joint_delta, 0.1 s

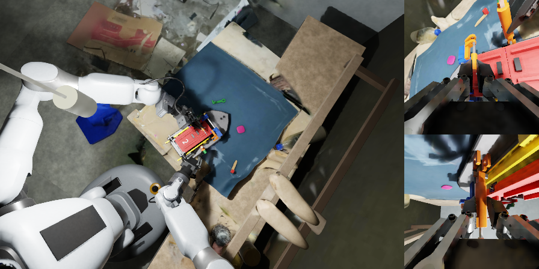R joints 14 65 -99 105 -85 -22 -56, 503 13 84, 77 31 -56, -37 93 1, 18. L joints 2 -39 58 -82 -20 -17 27, 559 91 115, 33 -76 -55, -85 1 -52, 9. Camera 463 -40 1087, 8 11 -99, 81 -59 0

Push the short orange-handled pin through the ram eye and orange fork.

R500500500500500500500482 L504481501525501494497491
